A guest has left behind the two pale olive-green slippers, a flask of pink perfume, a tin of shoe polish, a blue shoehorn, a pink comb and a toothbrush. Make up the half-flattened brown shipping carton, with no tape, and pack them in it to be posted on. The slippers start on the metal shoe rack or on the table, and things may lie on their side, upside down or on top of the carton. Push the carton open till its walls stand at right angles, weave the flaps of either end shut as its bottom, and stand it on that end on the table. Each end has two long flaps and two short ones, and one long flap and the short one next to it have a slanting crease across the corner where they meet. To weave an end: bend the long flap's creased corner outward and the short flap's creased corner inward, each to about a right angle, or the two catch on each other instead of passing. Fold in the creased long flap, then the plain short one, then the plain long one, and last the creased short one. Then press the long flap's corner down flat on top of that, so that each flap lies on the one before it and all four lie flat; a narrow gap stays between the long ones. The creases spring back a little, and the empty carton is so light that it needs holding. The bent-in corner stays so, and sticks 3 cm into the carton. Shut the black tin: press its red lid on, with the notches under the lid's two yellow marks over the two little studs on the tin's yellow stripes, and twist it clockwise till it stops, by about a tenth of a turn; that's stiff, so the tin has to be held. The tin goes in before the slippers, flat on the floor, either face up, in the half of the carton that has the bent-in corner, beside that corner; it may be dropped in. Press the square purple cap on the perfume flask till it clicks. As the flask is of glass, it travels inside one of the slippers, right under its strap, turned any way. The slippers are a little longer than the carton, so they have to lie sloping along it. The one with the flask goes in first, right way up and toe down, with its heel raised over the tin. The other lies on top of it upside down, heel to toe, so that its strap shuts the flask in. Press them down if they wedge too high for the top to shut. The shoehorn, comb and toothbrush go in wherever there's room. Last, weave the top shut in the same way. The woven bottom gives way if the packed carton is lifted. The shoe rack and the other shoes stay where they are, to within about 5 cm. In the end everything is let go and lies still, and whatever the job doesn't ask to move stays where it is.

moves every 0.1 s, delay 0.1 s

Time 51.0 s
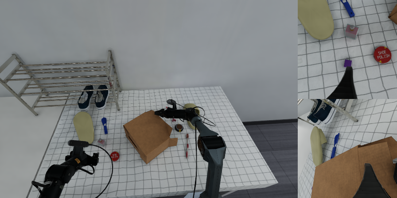C548 R513697394416541534553573542033 L427682319505579561600500492077

R502495501
R501495500
R501497500
hold
hold
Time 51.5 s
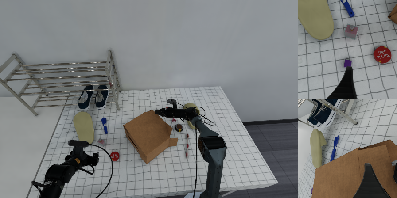C548 R513696394416541536554573543033 L427682319505579561600500492077

hold
R493503504
R488506507
R484507509
R486506507
R486505506
R488504506
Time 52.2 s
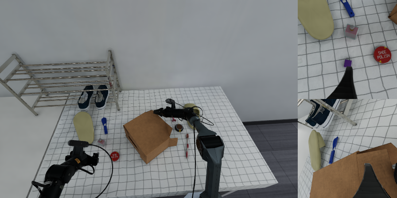C548 R511698396416541536554573542033 L427682319505579561600500492077

R488504506
R487505505
R487505505
R487505505
R489504504
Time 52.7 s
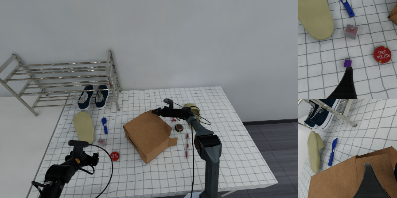C548 R508700398416541536554573542033 L427682319505579561600500492077

R492502503501499500467
R494501502501499500467
R494500502501499500481
R495501501500499500493
R495503500500499500494
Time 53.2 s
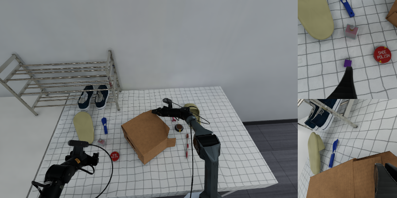C548 R507699399416541537554573542007 L427682319505579561600500492077

R496503500500499500494
R497503500
R498503499
R499503499
R499503499
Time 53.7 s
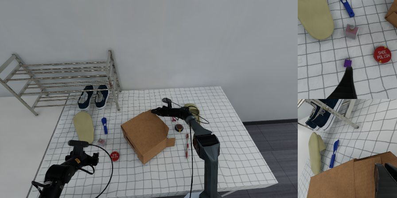C548 R505699399416540536553573543006 L427682319505579561600500492077

R499503499
R500503499
R500503499
R500503499
R500503499
R500503499
R500503499
R500502499
R500502500
R500502500
R500502499
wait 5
R499486499502500496494
R497470499505500492494
R503460505509500487494
R509452511514499483494
R517447518517499482495
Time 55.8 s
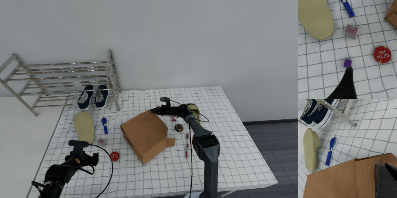C548 R505696399421550536561563548006 L427682319505579561600500492077

R521444521518500483495
R519446517518501484495
R515451512517501483495
R502458501517501483495
R489459491518501483495
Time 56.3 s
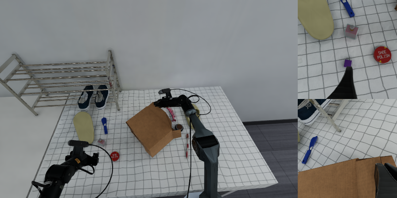C548 R511685406435561545573533560005 L427682319505579561600500492077

R475461482518500484495
R470465477518501485495
R477473482513502490495
R477479481512502491495
R475481479513502490495
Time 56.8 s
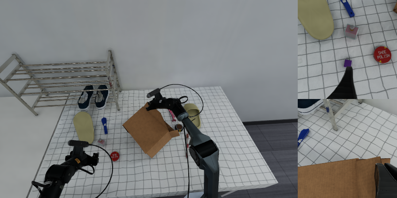C548 R500678398447564556575504566005 L427682319505579561600500492077

R480482482512502491495
R475482479513501490495
R473484478513502490496
R477484481512502492496
R475487480512502491496
